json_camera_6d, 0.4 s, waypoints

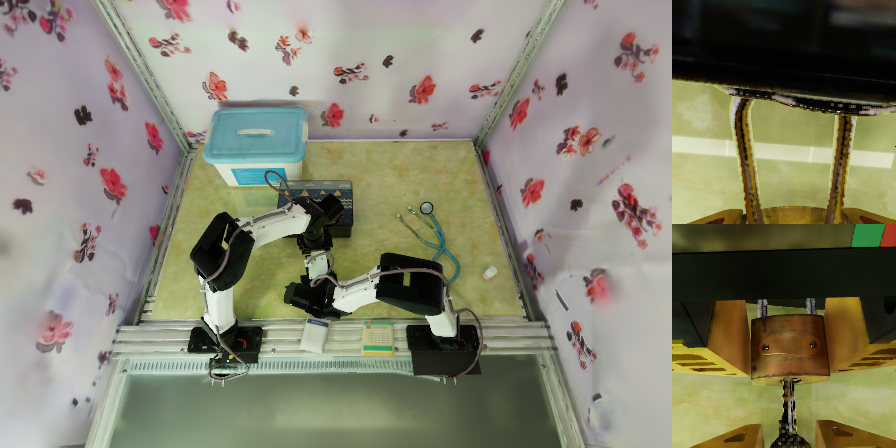R -56 117 978, -10 -57 81, 99 -15 2, 15. L -60 81 1001, 3 43 90, 99 -13 3, 29. Camera 950, 0 -50 -87
{"right": {"position": [-0.056, 0.117, 0.978], "rotation": [-0.112, -0.804, -0.584, 0.988, -0.151, 0.019], "gripper": 0.015}, "left": {"position": [-0.060, 0.081, 1.001], "rotation": [-0.132, -0.892, 0.432, 0.991, -0.132, 0.030], "gripper": 0.029}}

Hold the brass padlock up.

{"right": {"position": [-0.055, 0.112, 0.981], "rotation": [-0.098, -0.800, -0.592, 0.990, -0.138, 0.023], "gripper": 0.009}, "left": {"position": [-0.060, 0.081, 1.001], "rotation": [-0.133, -0.892, 0.432, 0.991, -0.134, 0.028], "gripper": 0.016}}
